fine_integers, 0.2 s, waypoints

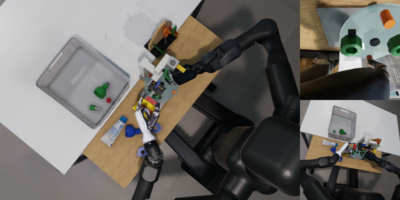R 428 -122 94, 52 1 -86, 0 100 1, 55, tips -30 88 162, -35 160 176, -32 94 110, -52 98 108, -68 101 103. L 416 42 197, 0 -100 8, 100 0 0, 55, tips -7 103 161, -6 179 166, 9 105 109, 27 109 111, 48 115 108. Camera 356 140 1351, 6 -8 -99, -81 -59 0
42766,-12175,9392,84,25983,154,5521,-3040,8829,16242,-3484,15951,17612,-3186,9388,11035,-5168,9774,10758,-6765,10115,10302,41645,4243,19653,11436,11500,-12488,5539,-691,10319,16116,-636,17945,16551,910,10547,10903,2734,10946,11084,4780,11524,10807

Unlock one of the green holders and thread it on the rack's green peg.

42675,-12350,9165,107,26063,114,6075,-3040,8861,16234,-3485,15890,17619,-3186,9388,11035,-5168,9774,10758,-6765,10115,10302,41717,4850,19653,11438,11462,-12502,6132,-686,10360,16108,-636,17939,16552,910,10547,10903,2734,10946,11084,4778,11524,10797
